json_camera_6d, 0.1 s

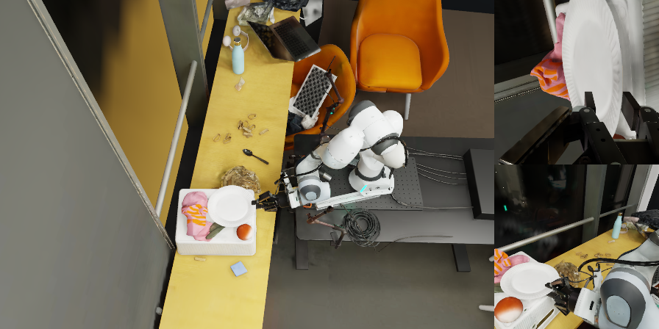R 37 183 2018, -95 20 23, 30 60 74, 30. Camera 2082, -1 -45 -89
{"arm": {"position": [0.037, 0.183, 2.018], "rotation": [-0.008, -0.777, 0.630, 0.304, 0.598, 0.742], "gripper": 0.030}}

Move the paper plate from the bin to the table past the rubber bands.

{"arm": {"position": [0.033, 0.183, 2.023], "rotation": [-0.002, -0.777, 0.630, 0.323, 0.596, 0.736], "gripper": 0.030}}
